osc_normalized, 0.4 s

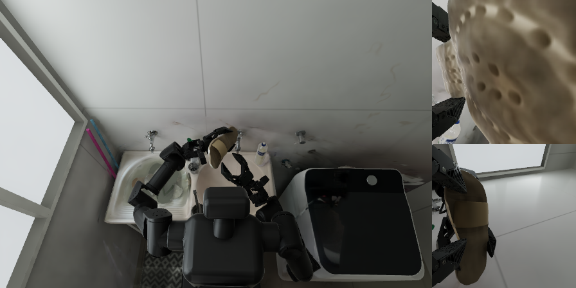R 386 -14 404, 67 64 39, 74 -63 -24, 82. L 500 -65 401, 26 -96 11, -40 -21 -89, 80. Camera -146 13 1398, 52 2 -86, 2 -100 -1

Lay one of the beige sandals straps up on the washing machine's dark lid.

[0.121, 0.110, 0.095, -0.001, -0.001, 0.011, -0.66, 0.000, 0.000, 0.000, 0.000, 0.000, 0.000, 0.13]
